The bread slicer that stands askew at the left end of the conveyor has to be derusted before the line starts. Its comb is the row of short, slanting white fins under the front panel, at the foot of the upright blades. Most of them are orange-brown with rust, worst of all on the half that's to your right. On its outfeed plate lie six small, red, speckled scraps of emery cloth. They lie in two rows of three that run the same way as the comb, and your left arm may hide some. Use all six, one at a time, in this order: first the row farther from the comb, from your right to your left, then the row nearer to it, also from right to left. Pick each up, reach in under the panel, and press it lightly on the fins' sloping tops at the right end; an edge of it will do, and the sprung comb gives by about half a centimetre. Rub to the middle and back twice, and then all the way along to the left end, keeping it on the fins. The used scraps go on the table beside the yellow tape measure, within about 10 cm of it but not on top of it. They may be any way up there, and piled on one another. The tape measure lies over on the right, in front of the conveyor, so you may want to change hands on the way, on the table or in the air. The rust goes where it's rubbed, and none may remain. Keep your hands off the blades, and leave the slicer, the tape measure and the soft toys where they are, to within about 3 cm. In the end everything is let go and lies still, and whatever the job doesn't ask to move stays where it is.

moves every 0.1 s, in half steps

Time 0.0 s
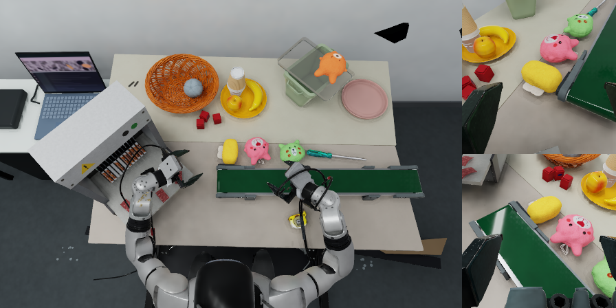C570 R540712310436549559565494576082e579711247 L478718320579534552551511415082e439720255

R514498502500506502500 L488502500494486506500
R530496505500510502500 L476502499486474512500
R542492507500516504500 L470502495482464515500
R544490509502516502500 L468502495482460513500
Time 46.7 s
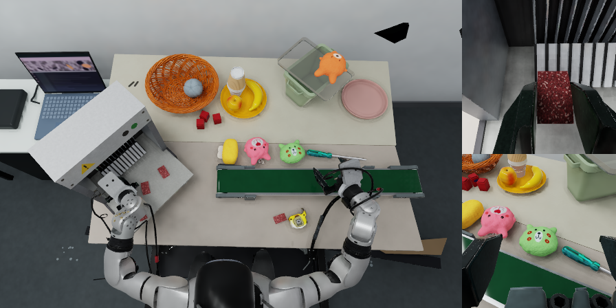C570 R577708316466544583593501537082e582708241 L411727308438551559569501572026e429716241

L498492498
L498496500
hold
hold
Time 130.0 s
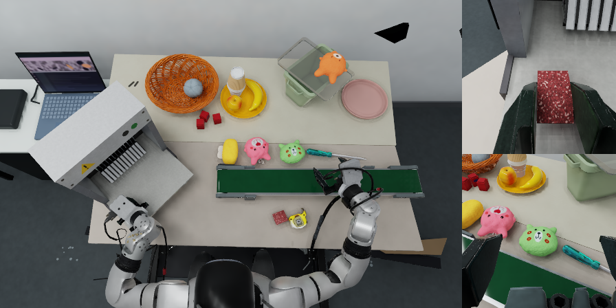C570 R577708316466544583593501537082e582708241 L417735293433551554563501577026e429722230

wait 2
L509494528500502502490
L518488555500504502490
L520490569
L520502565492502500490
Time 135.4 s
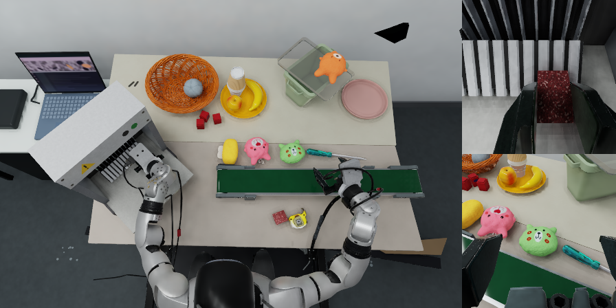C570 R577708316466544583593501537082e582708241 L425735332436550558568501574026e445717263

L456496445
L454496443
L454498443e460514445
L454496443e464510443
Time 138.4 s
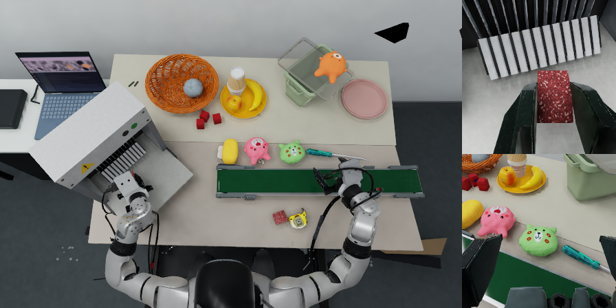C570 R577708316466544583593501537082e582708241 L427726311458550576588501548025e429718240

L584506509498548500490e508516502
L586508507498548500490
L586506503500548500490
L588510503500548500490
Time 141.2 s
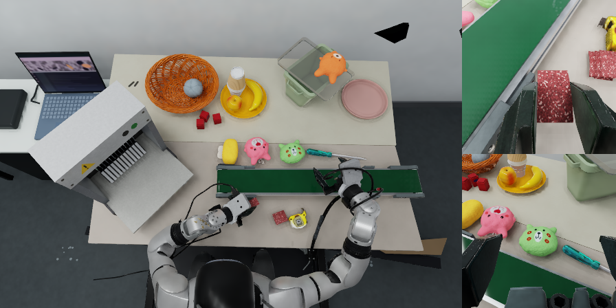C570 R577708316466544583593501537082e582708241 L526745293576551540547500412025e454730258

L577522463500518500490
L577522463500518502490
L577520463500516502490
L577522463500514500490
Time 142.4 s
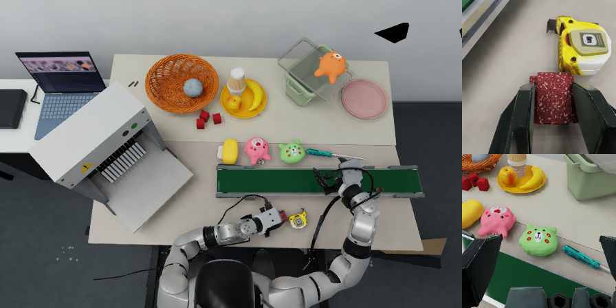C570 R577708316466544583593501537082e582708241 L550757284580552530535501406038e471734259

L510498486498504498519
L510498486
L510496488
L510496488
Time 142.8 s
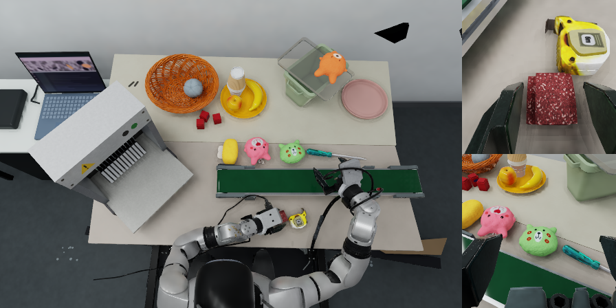C570 R577708316466544583593501537082e582708241 L550757283580552530535501406048e472734259

L506498490
L506486492
L504474494
L492454492
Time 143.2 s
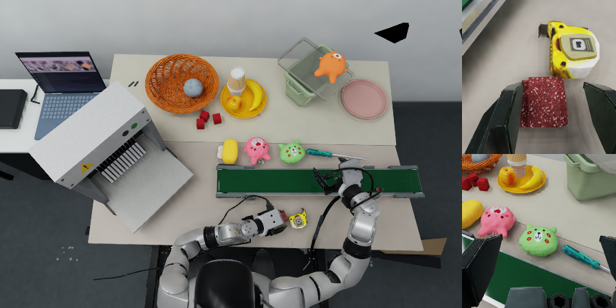C570 R577708316466544583593501537082e582708241 L551754282581552529533500406048e472734259

L482442493
L470434489500500500534
L462432487500500500534
L472454491500500500519e498502498
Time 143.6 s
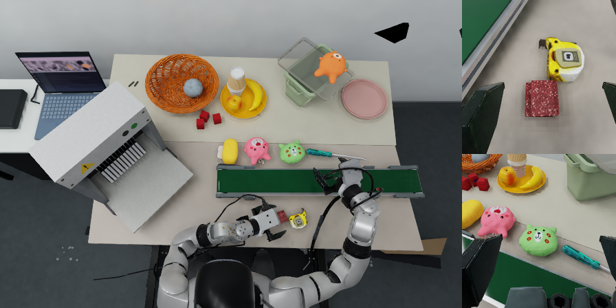C570 R577708316466544583593501537082e582708241 L546744280581551528533500406080e470732260

L486478494e502506494
L496494502
L496498504
hold
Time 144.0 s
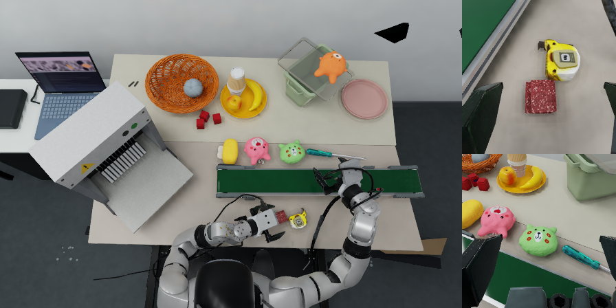C570 R577708316466544583593501537082e582708241 L545742280581551528533500406081e471733260

hold
hold
hold
hold
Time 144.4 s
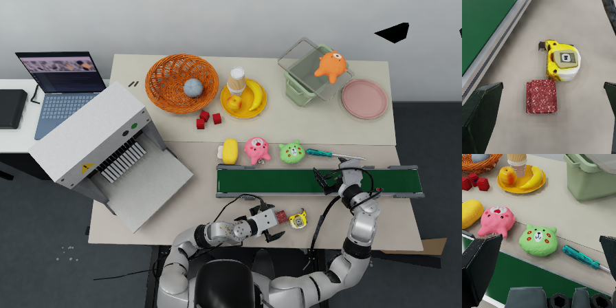C570 R577708316466544583593501537082e582708241 L545742280581551529533500406081e471733260

hold
hold
hold
hold
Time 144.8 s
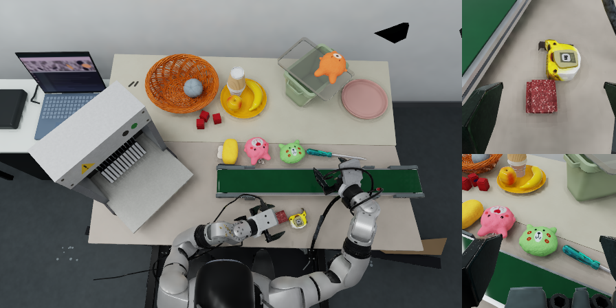C570 R577708316466544583593501537082e582708241 L545742280581551529533500406081e471733260

hold
hold
hold
hold
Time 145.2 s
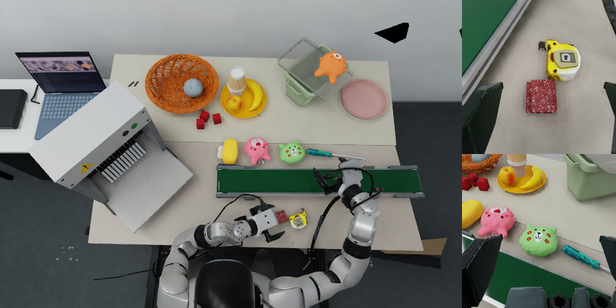C570 R577708316466544583593501537082e582708241 L545742280581551529533500406081e471733260

done
